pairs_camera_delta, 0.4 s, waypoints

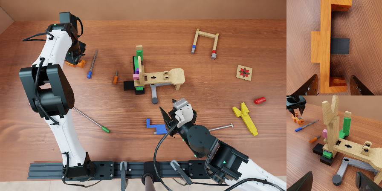R 87 37 618, -48 -66 58, 86 -48 16, 51. L -316 -175 828, -24 16 96, 39 -89 25, 38. Camera 787, 0 -31 -95

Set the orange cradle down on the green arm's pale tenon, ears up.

R: position x=+0 y=+0 z=+0 rotation rx=+0.1 ry=-0.1 rz=+0.0 grip=+1 | L: position x=-4 y=+16 z=+19 rotation rx=-2.3 ry=+0.6 rz=+0.2 grip=+1
